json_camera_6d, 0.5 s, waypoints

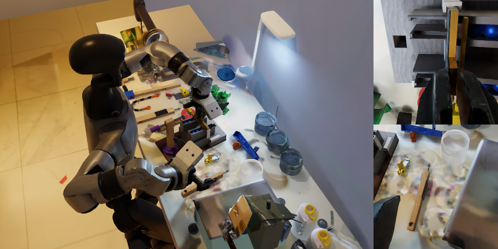R 34 122 956, 57 -2 82, 69 56 -46, 81. L 50 -24 1259, 0 67 74, -86 38 -35, 6. Camera 1028, 0 -67 -75
{"right": {"position": [0.034, 0.122, 0.956], "rotation": [0.449, -0.830, -0.330, 0.688, 0.557, -0.464], "gripper": 0.081}, "left": {"position": [0.050, -0.024, 1.259], "rotation": [0.516, 0.637, -0.572, -0.857, 0.380, -0.349], "gripper": 0.006}}

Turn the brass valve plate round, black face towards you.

{"right": {"position": [0.034, 0.122, 0.956], "rotation": [0.449, -0.830, -0.330, 0.689, 0.557, -0.464], "gripper": 0.081}, "left": {"position": [0.052, -0.027, 1.254], "rotation": [0.514, 0.640, -0.571, -0.858, 0.387, -0.338], "gripper": 0.000}}
